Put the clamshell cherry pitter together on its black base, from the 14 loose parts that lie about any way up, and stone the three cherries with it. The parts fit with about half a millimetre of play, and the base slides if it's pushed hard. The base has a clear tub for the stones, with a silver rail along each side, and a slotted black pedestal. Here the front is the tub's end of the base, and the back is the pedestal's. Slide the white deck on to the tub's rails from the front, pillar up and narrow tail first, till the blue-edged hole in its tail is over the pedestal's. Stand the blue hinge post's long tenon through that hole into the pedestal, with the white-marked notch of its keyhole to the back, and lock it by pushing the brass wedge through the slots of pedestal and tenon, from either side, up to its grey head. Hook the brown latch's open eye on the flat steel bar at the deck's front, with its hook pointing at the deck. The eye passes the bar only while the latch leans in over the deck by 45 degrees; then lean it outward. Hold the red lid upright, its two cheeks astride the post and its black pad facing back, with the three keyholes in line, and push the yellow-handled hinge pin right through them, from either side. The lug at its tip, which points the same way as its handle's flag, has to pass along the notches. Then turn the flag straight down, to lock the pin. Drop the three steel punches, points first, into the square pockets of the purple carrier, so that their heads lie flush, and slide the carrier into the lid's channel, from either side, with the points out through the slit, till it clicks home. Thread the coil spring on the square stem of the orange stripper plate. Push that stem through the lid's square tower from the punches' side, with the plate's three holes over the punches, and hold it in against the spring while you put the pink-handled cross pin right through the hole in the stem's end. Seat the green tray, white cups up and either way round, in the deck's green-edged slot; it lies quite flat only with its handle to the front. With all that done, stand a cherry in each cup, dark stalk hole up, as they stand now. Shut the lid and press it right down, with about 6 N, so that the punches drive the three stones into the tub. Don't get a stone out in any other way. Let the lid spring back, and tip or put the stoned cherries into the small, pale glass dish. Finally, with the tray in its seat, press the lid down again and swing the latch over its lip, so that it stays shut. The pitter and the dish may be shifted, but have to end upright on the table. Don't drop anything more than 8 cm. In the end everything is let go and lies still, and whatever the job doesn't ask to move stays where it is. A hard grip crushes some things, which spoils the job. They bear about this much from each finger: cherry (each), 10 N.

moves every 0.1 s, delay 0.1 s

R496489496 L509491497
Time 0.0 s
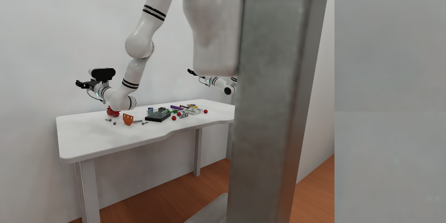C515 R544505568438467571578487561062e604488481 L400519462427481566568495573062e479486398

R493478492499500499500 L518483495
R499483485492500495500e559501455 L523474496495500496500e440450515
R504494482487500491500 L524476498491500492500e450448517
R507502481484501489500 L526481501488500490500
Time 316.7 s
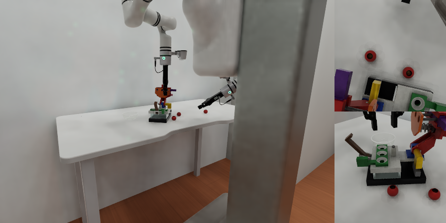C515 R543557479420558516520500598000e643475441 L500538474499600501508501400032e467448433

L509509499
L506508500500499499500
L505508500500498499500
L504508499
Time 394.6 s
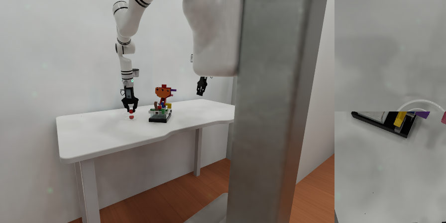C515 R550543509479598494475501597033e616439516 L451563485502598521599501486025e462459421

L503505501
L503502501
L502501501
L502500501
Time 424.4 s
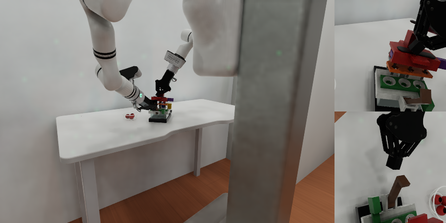C515 R487540472450586498417453530000e569453507 L486551450537550578593473474000e463466356

R501507497
R501507497
R501507497
R501507497
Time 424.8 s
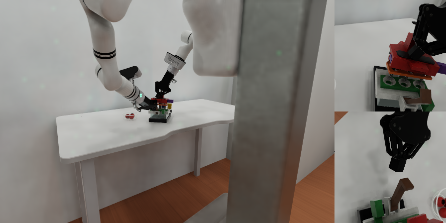C515 R487542471449586498418452530000e568454506 L486551450537550578593473474000e463466356

R501507497
R501505498
R502503499
R502502500
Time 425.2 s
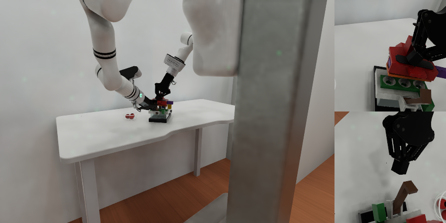C515 R487543470449586498418452530000e568455505 L486551450537550578593473474000e463466356

R502501501
R502501501
R502502500
R502501501
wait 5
L501500507
L502499513
L504494515
L504491514
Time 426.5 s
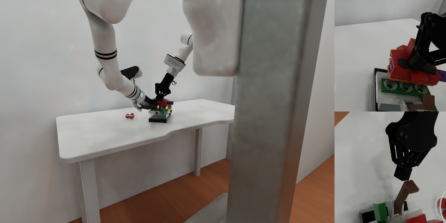C515 R487544470450586498417453531000e568455505 L487551454537550578593473474000e462466358

L502491513
L500493511
L500496507
L500497506
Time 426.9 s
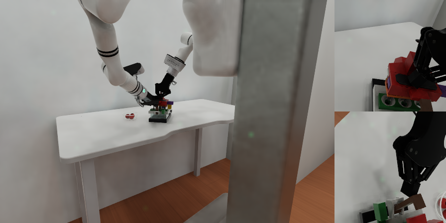C515 R487544470450586498417453531000e568455505 L488548459537550578592473474000e461465359

L500498506
L499498504
L499499504
L500499505
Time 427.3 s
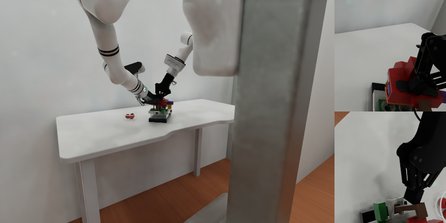C515 R487544470450586498417453531000e568455505 L489547461537550578593473474000e460465361

L501498507
L501498507
L501499504
hold
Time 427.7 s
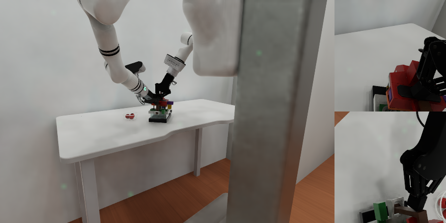C515 R487544470450587498417453531000e568455505 L489547463537550578593473474000e459465362

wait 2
R500498500
R500495501
R500487501
R498480500
R496471498501499501530
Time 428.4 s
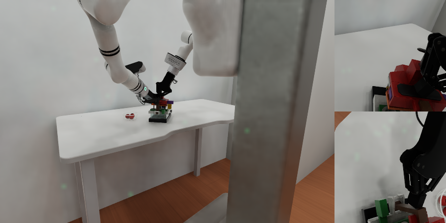C515 R488541471451587498417454531000e568453506 L489546463537550578593473474000e459465362

R495466497501499501530
R495464498500499502522 L498499491
R496465500500500502505 L496499483
R496477501 L495501486
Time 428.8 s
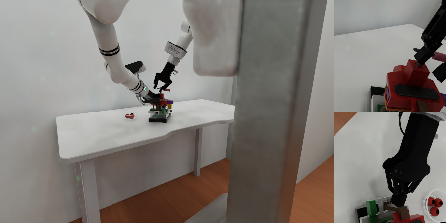C515 R488527470451587498417454531029e567446508 L489546461537550578592473473000e459464361

R496490499 L494493488499500500530
R497496498 L494486488499500500530
R497496498 L493486488499500501522
R497496498 L494489491500499501505
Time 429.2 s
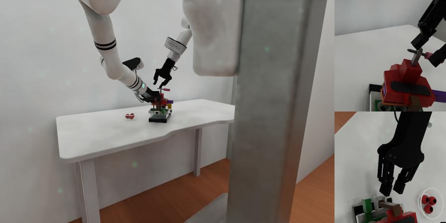C515 R488526471451587499417453531029e567443509 L488542457538550578592472473027e459461357

R496496498 L495491494
R497497498 L496493495
R498499499 L496493496
L496494496
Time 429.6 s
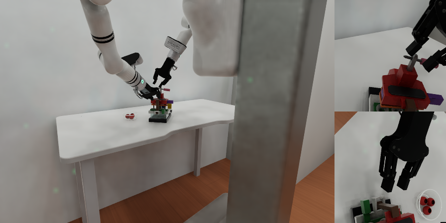C515 R488525470450587499417453530029e567443509 L488538455537550578592473473030e458457354

L496494496
L496494497
L496496497
L497499498
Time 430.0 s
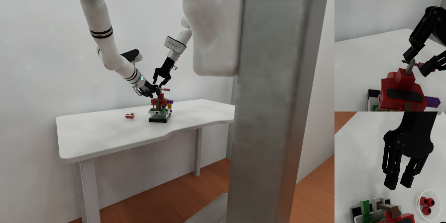C515 R487525470450586498417453530029e567443509 L487535454537550578592473473030e458455353

L498500498
L498500499
L497501499
L497501499
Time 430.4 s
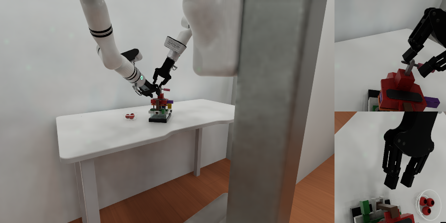C515 R487525470450586498417453530029e567443509 L487535454537550578592473473030e458454353

L497501499
L498501499
hold
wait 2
R509499495499501500470
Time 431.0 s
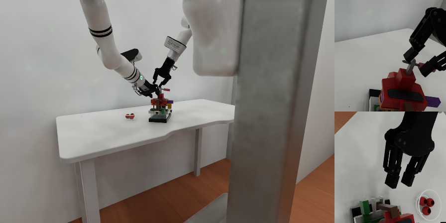C515 R487525470450586498417453530029e567443509 L487535454537550578593473474030e458454353

R518498490498503500470
R524502491496509501484
R525505495494514502500
R528510496493515502500
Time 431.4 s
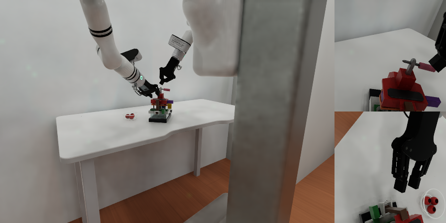C515 R494524467448585499422453541000e570447509 L487535454537550578593473474030e458454353

R529512498493515503500
R530515500492515503500
R530517501491516503500
R527521505491516503500
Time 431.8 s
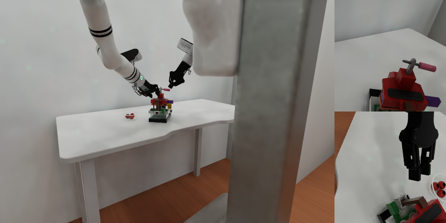C515 R506530467444582503439456565000e584460509 L487535454537550578593473474030e458454353

R525524507491516503500
R527524508491516503500
R529523509491516504500
R519514506494510502500
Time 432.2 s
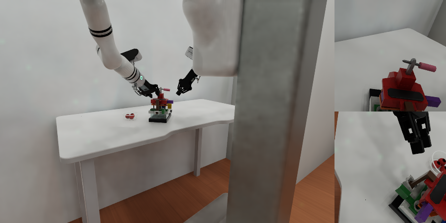C515 R515538470440580505455461580000e600469505 L487535454537550578593473474030e458454353

R520513506494510502500e541511481
R524514508492513504500e555511472
R530522512490516503500
R526523514490516503500
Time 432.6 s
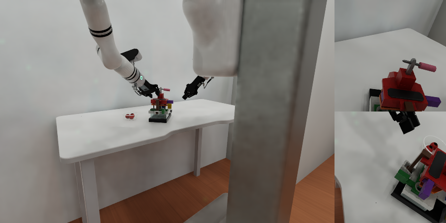C515 R524545473436577507474470592000e621474495 L487535454537550578593473474030e458454353

R522524514490516503500
R518524513490515504500e531502467
R514523512490515504500e524504468
R511521510490514504500
